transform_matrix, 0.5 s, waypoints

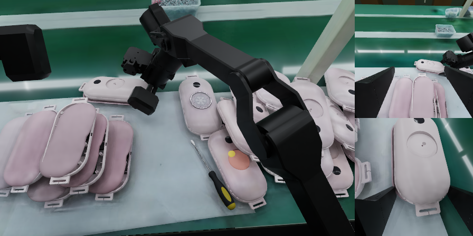R 473 89 8, 6 52 -85, 95 -30 -12, 79. L 355 252 279, 78 -1 -63, 0 -100 2, 86. Camera 72 14 536, 52 -2 -85, -6 -100 -1
right matrix: 0.319 0.946 0.060 0.473 0.796 -0.302 0.525 0.089 0.515 -0.119 -0.849 0.008; gripper: 0.079
left matrix: 0.630 0.005 0.777 0.355 0.018 -1.000 -0.008 0.252 0.777 0.019 -0.630 0.279; gripper: 0.086

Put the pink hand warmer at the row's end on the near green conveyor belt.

right matrix: 0.318 0.946 0.061 0.473 0.796 -0.302 0.525 0.090 0.515 -0.118 -0.849 0.008; gripper: 0.038
left matrix: 0.629 0.005 0.777 0.355 0.017 -1.000 -0.008 0.252 0.777 0.018 -0.629 0.279
